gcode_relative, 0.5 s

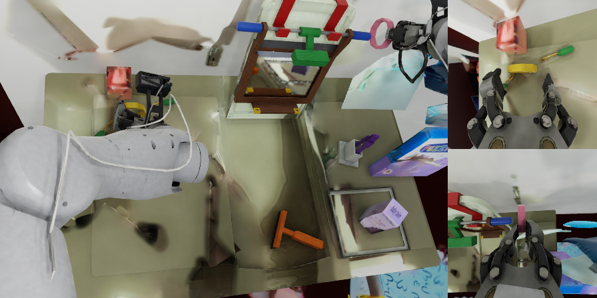R 637 -368 305, 66 -2 -75, -2 -100 1, 13. L 556 156 53, 69 24 -68, 3 -95 -31, 79. Camera 157 193 866, 35 -26 -90, -10 -97 24

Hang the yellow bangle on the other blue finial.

T1 G91 G1 X0.2 Y-0.3 Z0.3 A-0.1 B0.1 C0.0 S0.0
T2 G91 G1 X10.3 Y3.9 Z-9.7 A0.1 B0.0 C0.0 S79.8
